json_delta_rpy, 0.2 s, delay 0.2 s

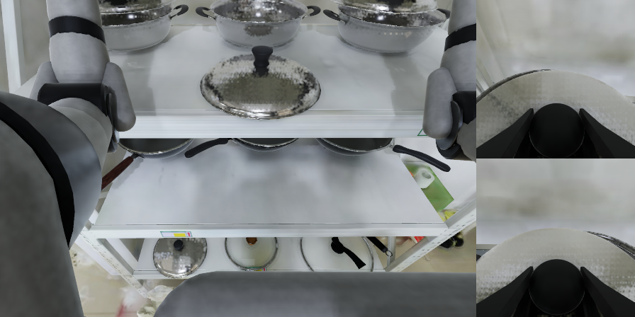R 745 -282 156, 93 5 -35, 5 -100 -1, 41. L 743 338 154, 93 12 -36, 13 -99 0, 41. Base. Camera 63 60 244, 70 0 -72, 0 -100 0

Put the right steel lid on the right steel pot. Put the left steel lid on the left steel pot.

{"right": {"position": {"x": 4.1, "y": -6.1, "z": 1.2}, "rotation": {"roll": -0.2, "pitch": -0.9, "yaw": -0.1}, "grip": 0.00}, "left": {"position": {"x": 3.0, "y": 4.1, "z": -3.7}, "rotation": {"roll": 0.1, "pitch": -0.3, "yaw": 0.4}, "grip": 0.00}}
